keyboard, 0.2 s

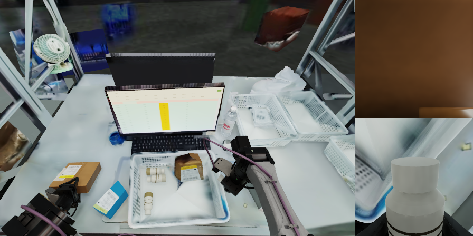R 206 690 278, -7 100 6, 71 1 71, 38. L -460 806 335, 0 40 92, -2 -92 40, 47. Camera 880, 0 73 68, 100 0 0

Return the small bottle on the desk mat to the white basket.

R> a19 s7 k1 q8 j1 x6 L> a2 f16 i1 x7
